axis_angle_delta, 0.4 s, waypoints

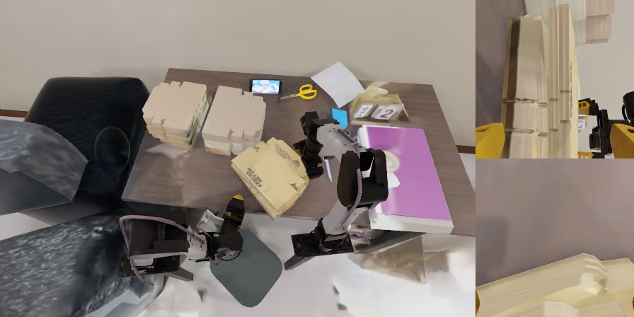R 293 -303 66, 0 -2 -100, -98 -18 0, 94. L 158 -18 81, 93 -35 -13, 9 -14 99, 66. Camera -140 -4 922, 49 -3 -87, -10 -99 -2

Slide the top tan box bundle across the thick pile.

right position: 0.2 0.0 0.4; rotation: -0.06 -0.81 0.58 0.7
left position: 0.1 -0.3 -0.6; rotation: 0.83 -0.38 0.41 1.2; gripper: 6.6
